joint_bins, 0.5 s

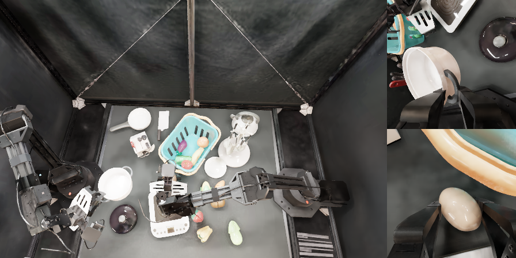R joints 11 50 -29 -46 82 113, 45 76 29, 70 2 -72, 2 -100 -1, 51. L joints -62 -24 41 32 94 -29, -78 298 189, 49 -33 -81, -65 48 -59, 24. Camera -209 -29 1013, 44 1 -90, 3 -100 0

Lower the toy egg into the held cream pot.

143 93 151 130 123 98 36 128 128 128 128 128 128 0
